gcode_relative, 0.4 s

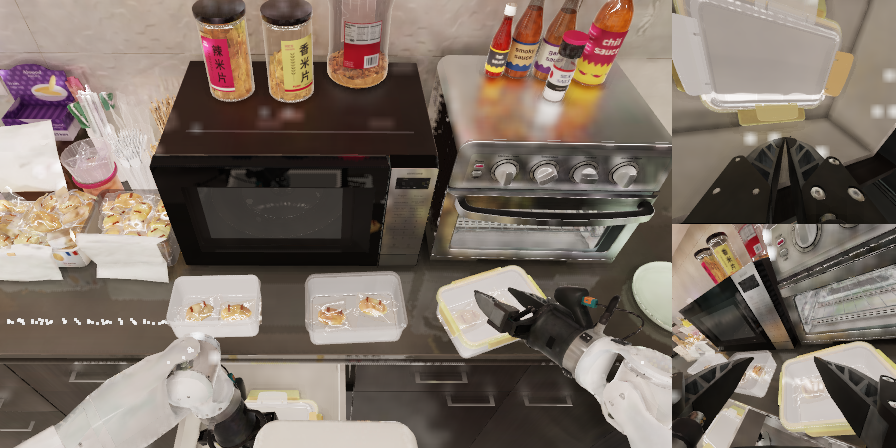R 448 -270 177, 80 49 -34, 34 -85 -40, 76. L 247 136 -99, -27 -36 -89, 14 -93 34, 0. Camera 0 3 854, 66 1 -75, 2 -100 1

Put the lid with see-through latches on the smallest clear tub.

T2 G91 G1 X-4.6 Y7.3 Z-8.5 A2.3 B1.2 C-1.4 S0.0
